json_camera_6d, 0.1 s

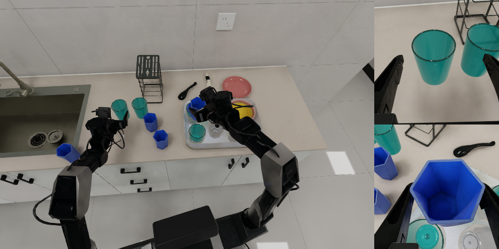R 46 -79 805, -52 -38 76, 82 -48 31, 67. L -325 -55 884, 4 -70 71, 100 5 0, 95. Camera 869, 2 -52 -85
{"right": {"position": [0.046, -0.079, 0.805], "rotation": [-0.250, -0.788, -0.562, 0.816, -0.484, 0.315], "gripper": 0.067}, "left": {"position": [-0.325, -0.055, 0.884], "rotation": [0.037, -0.708, -0.705, 0.999, 0.052, 0.001], "gripper": 0.095}}

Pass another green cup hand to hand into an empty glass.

{"right": {"position": [0.046, -0.079, 0.805], "rotation": [-0.249, -0.789, -0.562, 0.817, -0.483, 0.315], "gripper": 0.026}, "left": {"position": [-0.334, -0.057, 0.886], "rotation": [0.032, -0.709, -0.705, 0.999, 0.036, 0.010], "gripper": 0.096}}
